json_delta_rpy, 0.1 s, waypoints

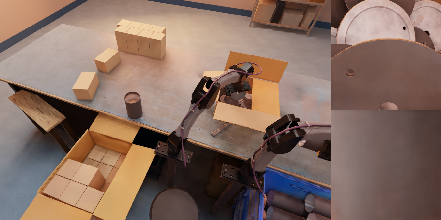R 168 -449 243, 55 -2 -83, -83 5 -55, 93. L 471 -62 137, 42 -19 -89, 37 -86 36, 88. Camera -488 50 975, 60 23 -77, 36 -93 0

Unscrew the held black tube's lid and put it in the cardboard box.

{"right": {"position": {"x": -37.2, "y": -14.6, "z": -40.0}, "rotation": {"roll": 4.3, "pitch": 6.6, "yaw": -0.1}, "grip": 0.65}, "left": {"position": {"x": -2.2, "y": 5.6, "z": -26.0}, "rotation": {"roll": 2.5, "pitch": 3.6, "yaw": -4.0}, "grip": 0.79}}
